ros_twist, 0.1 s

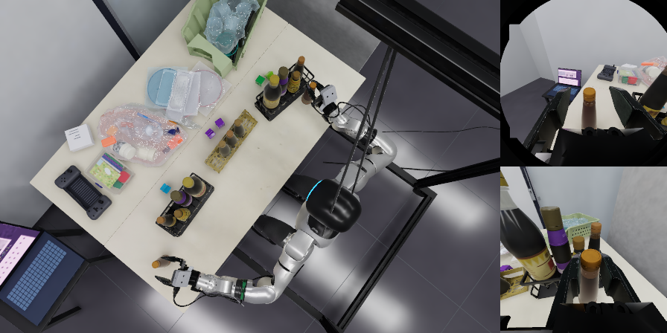R 294 -340 193, 94 -32 -13, -32 -95 0, 24. L 305 475 173, 92 38 -6, 38 -93 0, 59. Camera 157 174 1410, 10 -12 -99, -78 -62 0

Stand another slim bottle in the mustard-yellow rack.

right_twist: {linear: {x: 0.011, y: 0.149, z: 0.000}, angular: {x: 0.02, y: -0.01, z: 0.19}}
right_gripper: {position: 0.000}
left_twist: {linear: {x: 0.000, y: 0.000, z: 0.000}, angular: {x: 0.00, y: 0.00, z: 0.00}}
left_gripper: {position: 0.060}
